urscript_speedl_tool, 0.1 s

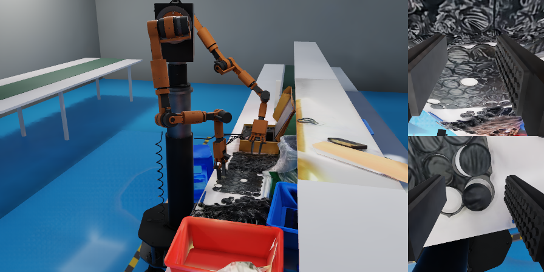R 90 822 1662, 7 100 -3, -46 0 -89, 45. L 305 812 1954, -19 87 -46, 92 -1 -39, 37. Base. Camera 909, 0 34 94, 100 0 0

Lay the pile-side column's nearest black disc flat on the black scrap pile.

speedl(in_tool([-0.013, 0.011, 0.030, -0.03, -0.05, 0.05]), a=5) # right
rq_move(93) # right
speedl(in_tool([0.003, 0.003, 0.014, 0.00, 0.00, 0.00]), a=5) # left
rq_move(121) # left
set_base([0.000, 0.000, 0.00])
